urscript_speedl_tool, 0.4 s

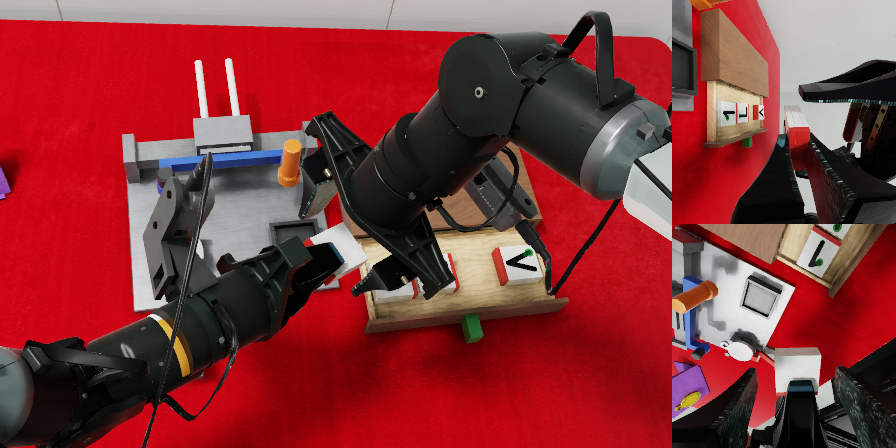R 73 529 272, -29 96 -5, 59 13 -80, 73. L 57 540 259, 76 27 60, 30 -95 5, 15. Camera 690, 11 87 48, 99 -13 0

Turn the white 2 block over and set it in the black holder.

speedl(in_tool([0.000, 0.000, 0.000, 0.00, 0.00, 0.00]), a=5) # right
rq_move(66) # right
speedl(in_tool([-0.003, 0.000, 0.001, 0.01, 0.02, 1.41]), a=5) # left
rq_move(255) # left
